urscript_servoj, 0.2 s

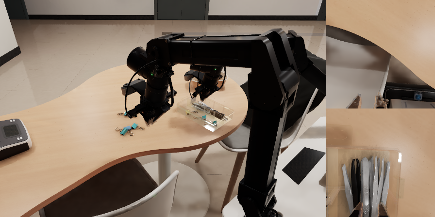R joints 40 143 138 -73 19 36, 439 -7 50, 31 -12 -94, 2 -99 14, 15. L joints 6 93 83 -63 1 5, 353 343 141, 25 1 -97, 4 -100 0, 14. Camera -119 709 565, 63 -56 -53, -66 -75 0
servoj([0.7056, 2.4994, 2.4116, -1.2782, 0.3243, 0.6277]) # right
rq_move(212) # right
servoj([0.0996, 1.6302, 1.4433, -1.1007, 0.0169, 0.0809]) # left
rq_move(215) # left

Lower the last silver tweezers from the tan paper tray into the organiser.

servoj([0.7091, 2.4312, 2.4629, -1.4031, 0.3189, 0.6322]) # right
rq_move(202) # right
